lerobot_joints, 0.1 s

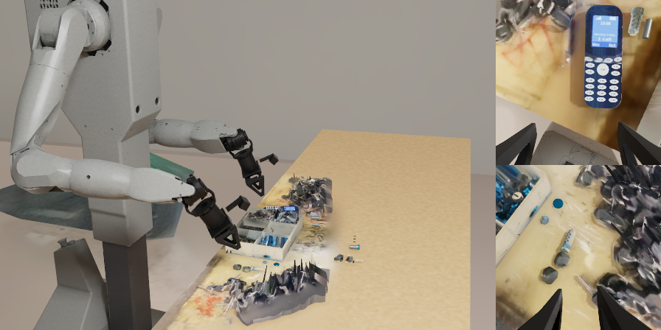R joints -2 -35 16 94 -8 -46 32, 561 -265 109, 45 34 -82, 60 -80 0, 29. L joints -12 -2 -5 -105 50 54 -59, 462 195 81, 37 16 -92, 43 -90 2, 67. Torso joints -88. Base. Camera 1135 -1596 874, -35 87 -34, 93 37 0
{"right_j1.pos": -1.6, "right_j2.pos": -35.4, "right_j3.pos": 16.4, "right_j4.pos": 93.5, "right_j5.pos": -8.2, "right_j6.pos": -45.6, "right_j7.pos": 32.0, "right_grip.pos": 32, "left_j1.pos": -11.8, "left_j2.pos": -2.2, "left_j3.pos": -5.3, "left_j4.pos": -105.1, "left_j5.pos": 49.7, "left_j6.pos": 54.1, "left_j7.pos": -59.3, "left_grip.pos": 74, "t1.pos": -87.6, "forward.pos": 0.0, "left.pos": 0.0, "turn_left.pos": 0.0}

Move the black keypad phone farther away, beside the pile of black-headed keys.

{"right_j1.pos": -1.6, "right_j2.pos": -35.4, "right_j3.pos": 16.4, "right_j4.pos": 93.5, "right_j5.pos": -8.2, "right_j6.pos": -45.6, "right_j7.pos": 32.0, "right_grip.pos": 32, "left_j1.pos": -11.8, "left_j2.pos": -2.2, "left_j3.pos": -5.3, "left_j4.pos": -105.1, "left_j5.pos": 49.7, "left_j6.pos": 54.1, "left_j7.pos": -59.3, "left_grip.pos": 75, "t1.pos": -87.6, "forward.pos": 9.6, "left.pos": -0.5, "turn_left.pos": 0.0}
